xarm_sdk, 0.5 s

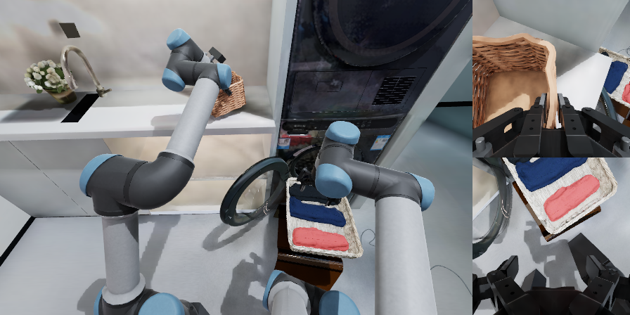R 326 -241 79, 0 2 -100, -66 -75 -2, 85. L 759 64 253, 26 -52 -81, -90 -44 0, 13. Camera -90 12 723, 69 2 -72, 0 -100 -3
right.set_servo_cartesian([326.2, -241.4, 79.4, -179.1, 0.6, -41.2])
right.set_gripper_position(849)
left.set_servo_cartesian([758.8, 64.3, 253.1, -179.8, -35.8, -63.8])
left.set_gripper_position(133)

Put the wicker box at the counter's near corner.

right.set_servo_cartesian([326.1, -241.4, 79.3, -179.1, 0.6, -41.2])
left.set_servo_cartesian([739.4, -42.4, 252.9, -179.7, -35.9, -63.8])
left.set_gripper_position(1)
